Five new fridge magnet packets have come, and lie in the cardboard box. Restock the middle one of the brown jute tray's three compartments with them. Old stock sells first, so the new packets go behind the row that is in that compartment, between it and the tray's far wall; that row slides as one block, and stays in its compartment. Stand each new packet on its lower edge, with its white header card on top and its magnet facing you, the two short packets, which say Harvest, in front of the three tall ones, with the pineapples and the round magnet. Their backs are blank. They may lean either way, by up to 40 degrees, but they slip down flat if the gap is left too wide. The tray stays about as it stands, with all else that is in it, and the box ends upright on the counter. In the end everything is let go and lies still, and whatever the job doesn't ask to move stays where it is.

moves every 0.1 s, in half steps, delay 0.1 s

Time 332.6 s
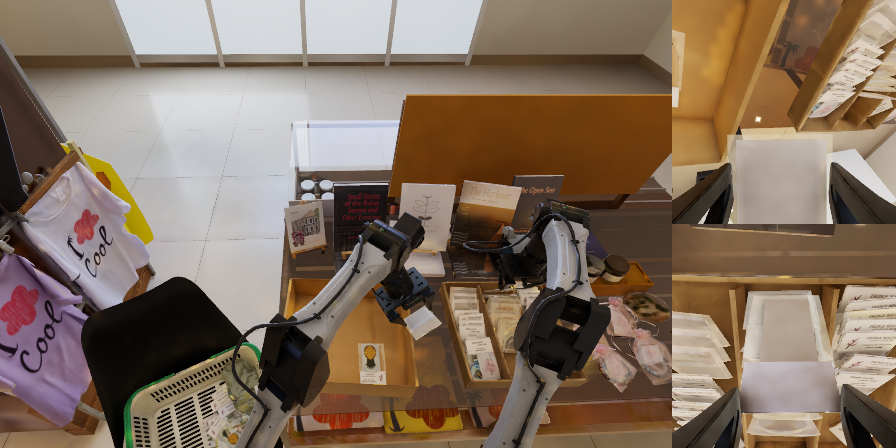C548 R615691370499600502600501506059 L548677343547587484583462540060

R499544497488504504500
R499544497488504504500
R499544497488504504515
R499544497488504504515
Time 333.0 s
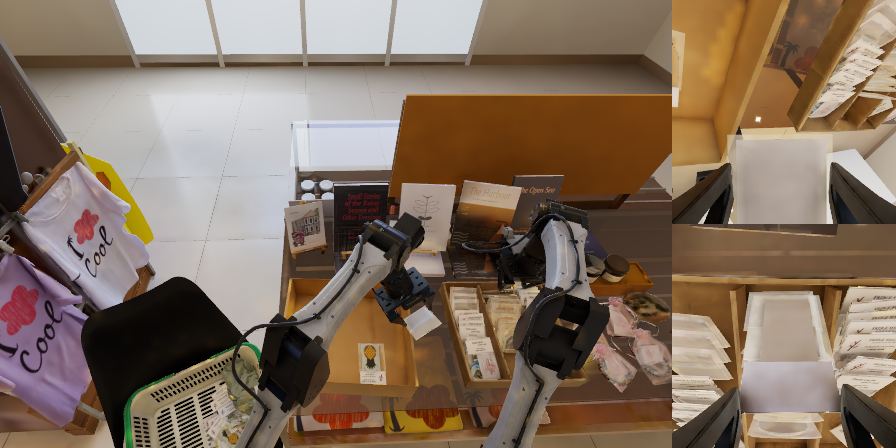C548 R615691370499600502600501506068 L548677343547587484583462540060

R499544497488504504511
R499544497488504504500
R499538497490504503500
R501522498493504502500
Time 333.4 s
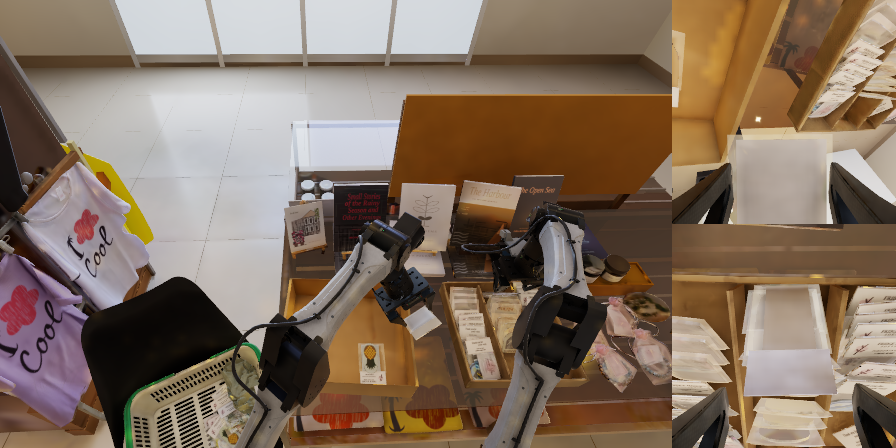C548 R615696370497600497600503506074 L548677343547587484583462540060

R501480496508504501500
R501450496521502501500
R500424489532502501500
R501386492545502499500
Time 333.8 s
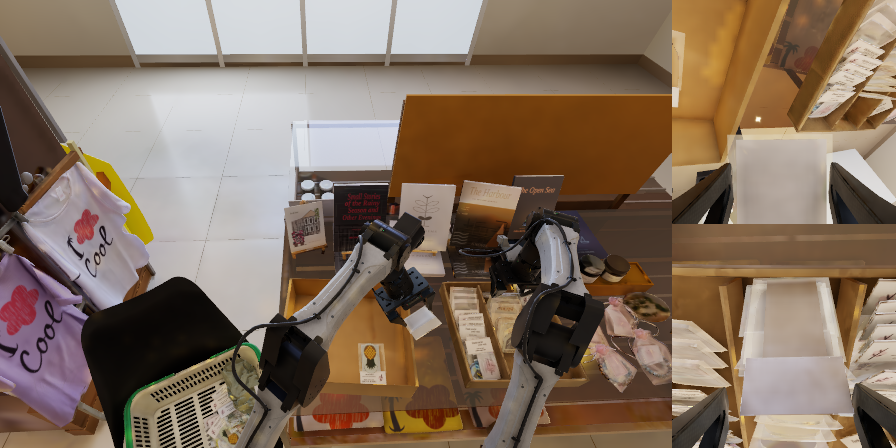C548 R613698368496600496600504505074 L548677343547587484583462541060

R478358490551496495500
R455356484548490490500
R426368471539484487500
R406378466536480483500
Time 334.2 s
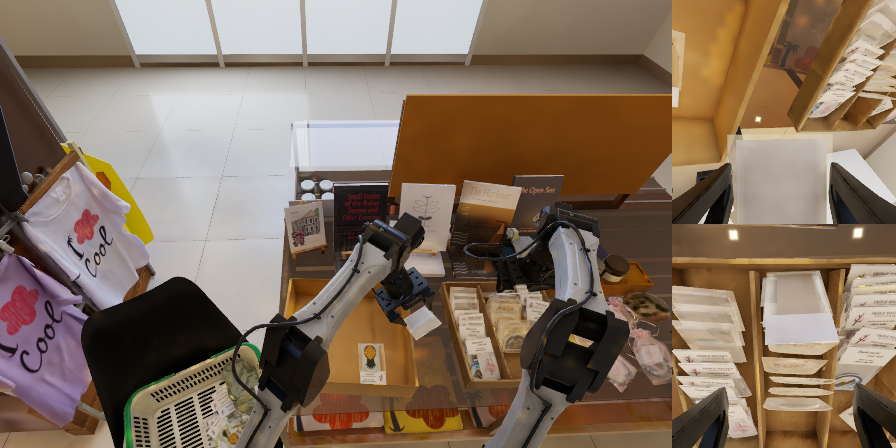C548 R608680362500599513600499507074 L548677343547587484583462541060

R401384457537480481520
R410384450539484480520
R422386440544490480511
R427388437545492480500
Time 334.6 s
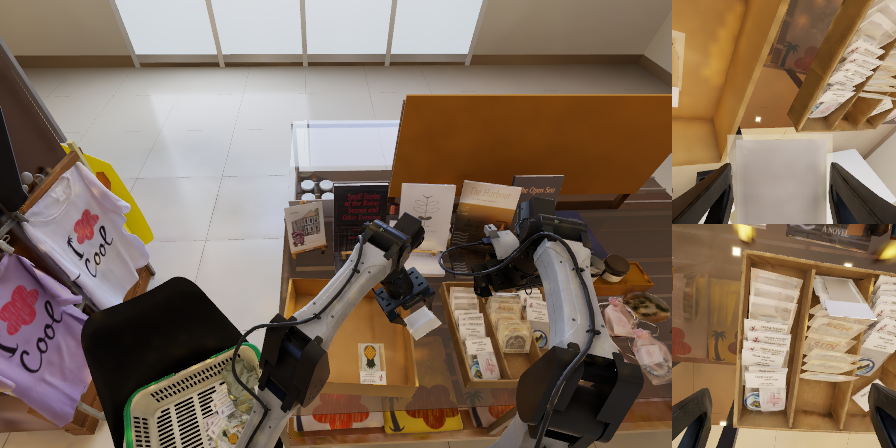C548 R590666354504596526598490519093 L548677343547587484583462541060

R436406441544492484500
R446420449543494486500
R453434453542496490500
R474450473532498493500
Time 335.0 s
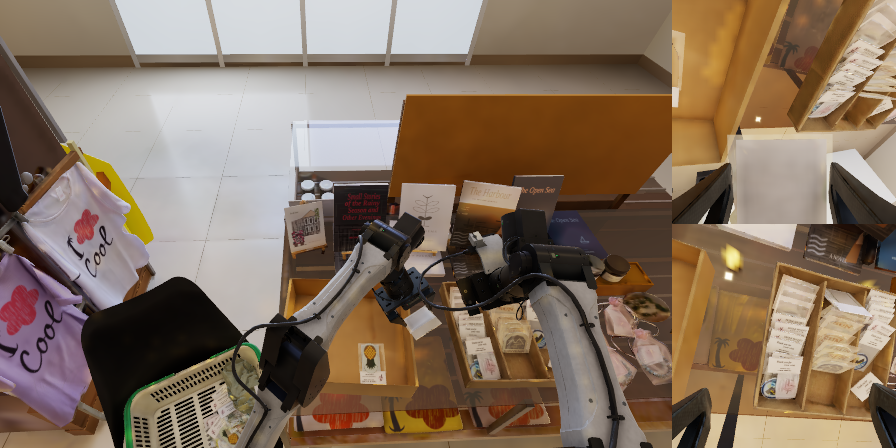C548 R578655343508591541595481524094 L548677343547587484583462541060

R471450475536496494500
R464454470541494494500
R451456459543490494500
R448452456549486494500
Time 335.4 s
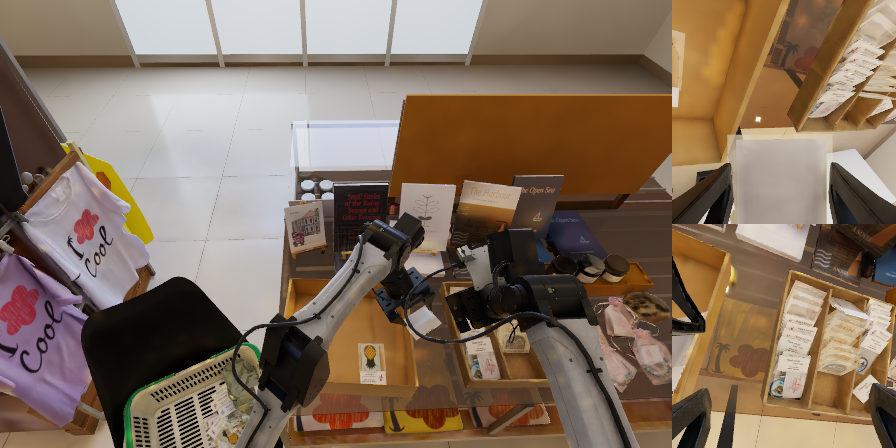C548 R570653335508586550592475529094 L548677343547587484583462541060

R450456461551486495500
R460468470546490497500
R458474474546488502500
R456478473550486503500
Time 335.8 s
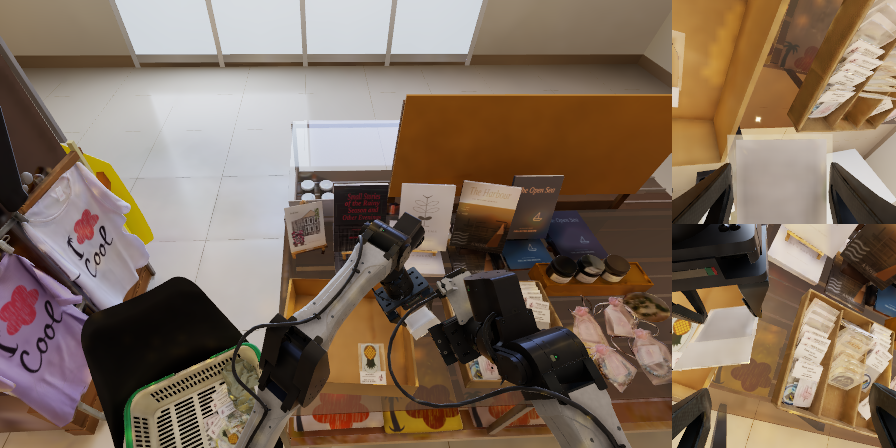C548 R561653327503577564587467536094 L548677343547587484583462541060

R466478481543490505500
R467478479547490511500
R468478482548492515500
R471482485541492515500
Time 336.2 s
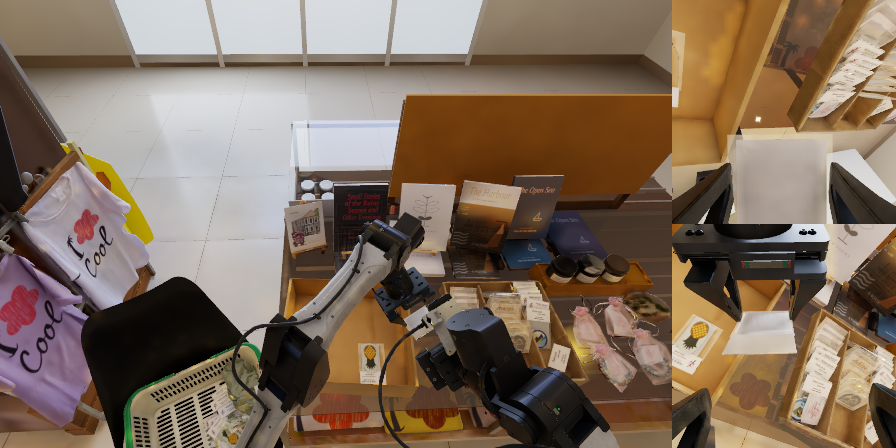C548 R552657319492567574580460544094 L548677343547587484583462541060

R486484503536498517500
R500490523532504518500
R497502526526502516500
R495494526524500515500
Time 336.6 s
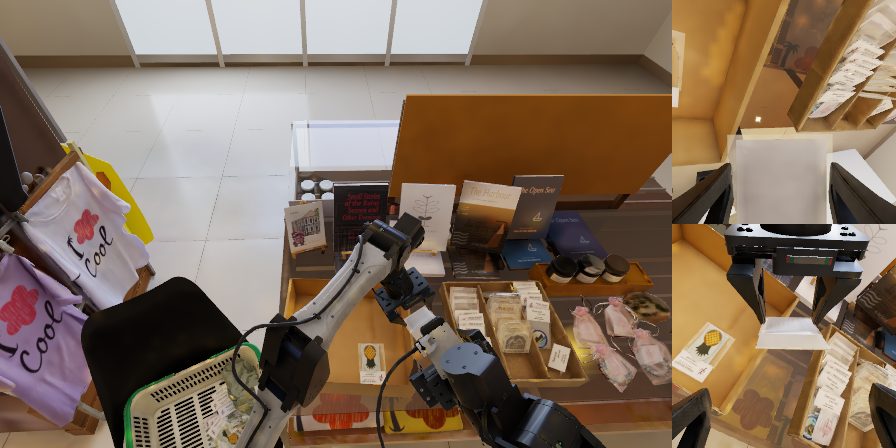C548 R552662319491561579581459542094 L548677343547587484583462541060

R490480522526496516500
R489476524522496515500
R489474524520496514500
R489472524519496513500
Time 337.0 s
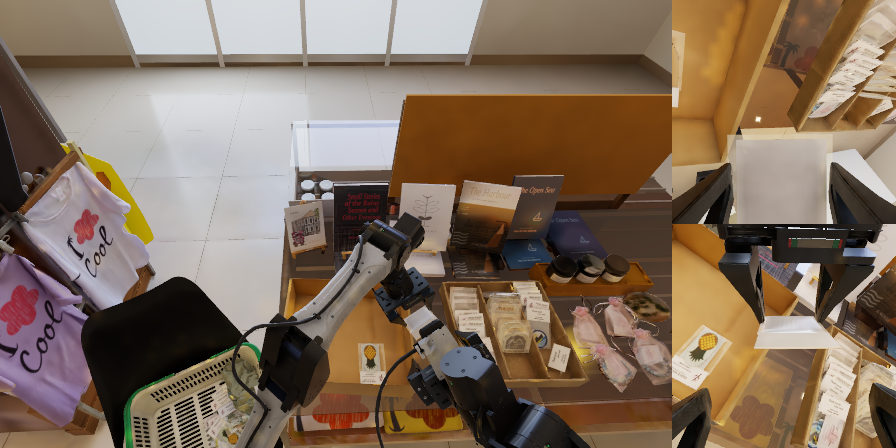C548 R552664321489558581582460540094 L548677343547587484583462541060

R489476524517496511500
R489480524516494510500
R489480524516496508500
R489478519516496508500
